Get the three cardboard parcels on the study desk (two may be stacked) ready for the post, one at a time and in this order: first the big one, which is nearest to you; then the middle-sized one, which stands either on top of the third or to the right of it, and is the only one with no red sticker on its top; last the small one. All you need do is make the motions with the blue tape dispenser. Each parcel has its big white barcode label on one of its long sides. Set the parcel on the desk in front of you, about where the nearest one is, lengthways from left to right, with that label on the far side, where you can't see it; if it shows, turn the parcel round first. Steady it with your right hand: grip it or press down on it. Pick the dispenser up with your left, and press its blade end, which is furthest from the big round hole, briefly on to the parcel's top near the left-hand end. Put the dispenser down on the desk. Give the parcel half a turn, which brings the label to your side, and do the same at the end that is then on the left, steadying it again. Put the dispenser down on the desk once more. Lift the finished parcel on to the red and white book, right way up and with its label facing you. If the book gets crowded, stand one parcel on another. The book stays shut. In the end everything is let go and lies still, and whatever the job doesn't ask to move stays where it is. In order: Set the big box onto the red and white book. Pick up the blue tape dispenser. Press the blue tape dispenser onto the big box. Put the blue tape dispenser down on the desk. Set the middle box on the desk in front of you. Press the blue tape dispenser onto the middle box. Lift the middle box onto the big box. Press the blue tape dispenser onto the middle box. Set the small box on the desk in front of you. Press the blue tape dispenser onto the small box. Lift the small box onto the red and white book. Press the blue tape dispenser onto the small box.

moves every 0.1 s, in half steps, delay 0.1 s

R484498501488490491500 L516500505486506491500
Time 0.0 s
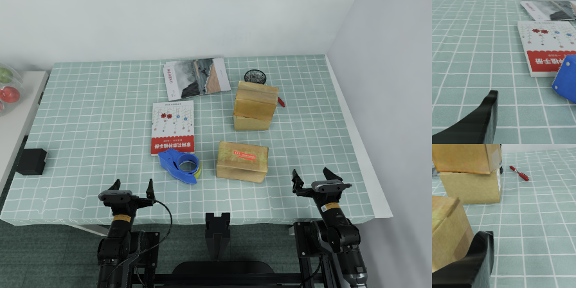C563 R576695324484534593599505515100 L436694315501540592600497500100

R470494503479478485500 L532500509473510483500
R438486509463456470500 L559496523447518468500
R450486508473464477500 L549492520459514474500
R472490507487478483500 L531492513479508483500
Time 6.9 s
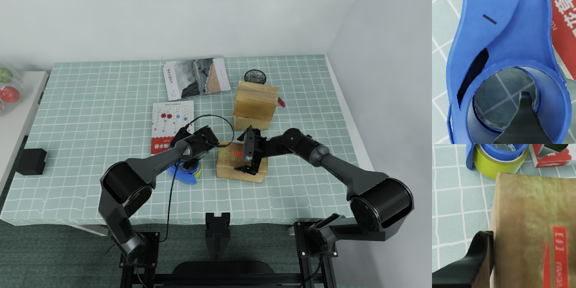C563 R519700338437577512507490599100 L477713344477596518550496587051

R504524506482502499500 L496528506494496506500
R504534504486502499500 L498518506
R502532504492498500500 L502510506
R502526504496496500500 L502506506
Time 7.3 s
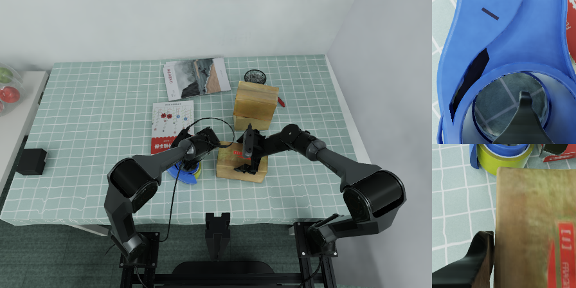C563 R519703338436577506507498600100 L476716344474595515549499587051

R504520500498482498500 L502506506
R506514496498470498500 L502504506
R504508498498472498500 L502504506498500500460
R506506498500478498500 L502502506498500500460
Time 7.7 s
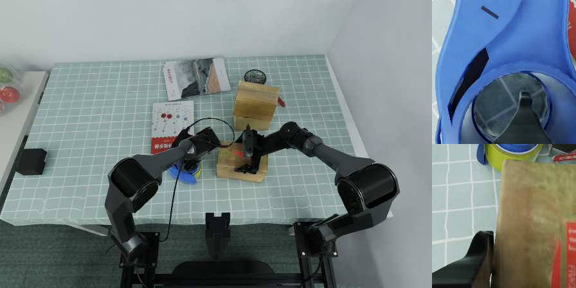C563 R519705337436577498495499600100 L477717344474595515548499587036

R506508498500488498500 L502502504500500500473
R506508500500494496500 L500502502500500500487
R506508502 L500504500498500500490
R506508502 L500504500498500500490
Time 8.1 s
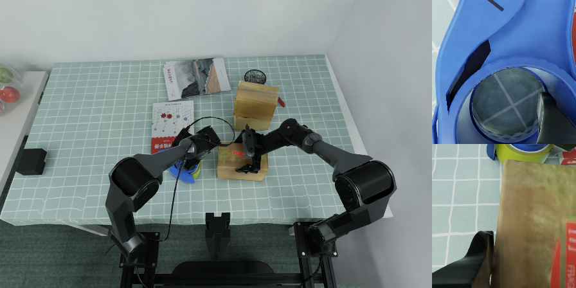C563 R519705337436577495490498600100 L477716345474595515549500587019

R506508502 L500502500500500500490
R506508502
R504506502
R504506500
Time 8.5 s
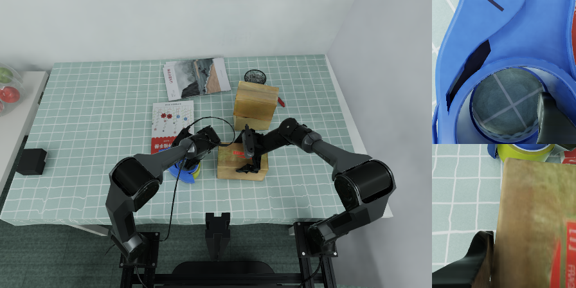C563 R519705337436577494490499599100 L477716345474595515549500587019

R504504502
R504502502
hold
hold
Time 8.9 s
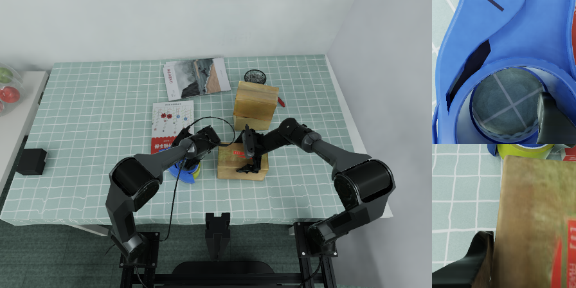C563 R520706337437578494490499599100 L477716345474595515549500587019

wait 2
R498500500500506502500 L500488498502500498490
R498500500500510502500 L500472496506500494490
R500500502500514502500 L500446496506518492490
R498498502500516502500 L500422494506538490490
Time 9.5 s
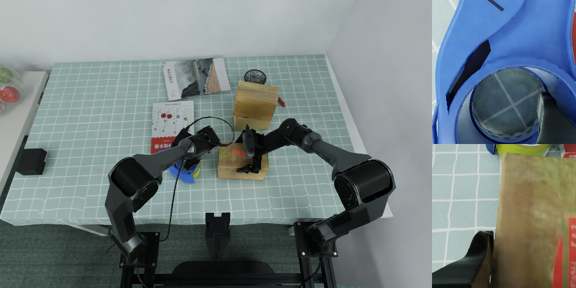C563 R520706337437578496492499600100 L476715345476596516548497588019

R496496500500512502473 L502418494500570498490
R494492500502508502473 L502426492494592506490
R494492500502504502480 L502438492489604514490
R492492500502504502481 L504444490489608516490
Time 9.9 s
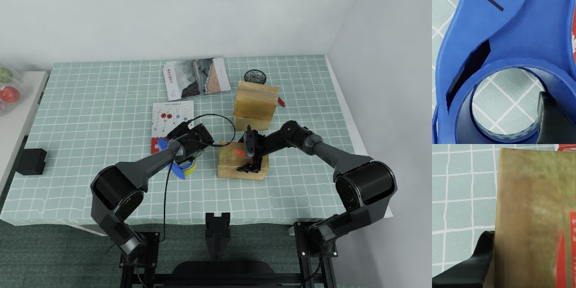C563 R521707338438578499497499600093 L477704345484596523584501555019

R492492500502502502481 L504448490491608518490
R494494498 L502450492493608518490
R494494498 L502450492493608520490
R496496498 L502452492495608522490
